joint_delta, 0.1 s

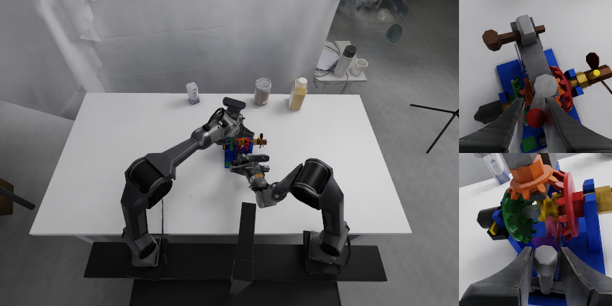R joints 72 116 -33 43 -58 11, 333 -40 71, 90 28 -34, 17 -93 -33, 23. L joints -44 106 -91 17 47 -30, 386 -5 180, 53 -21 -82, -37 -93 0, 15. Camera -173 38 927, 52 -2 -85, -1 -100 2

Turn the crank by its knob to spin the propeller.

R500500500500500500499 L488497509518491481498
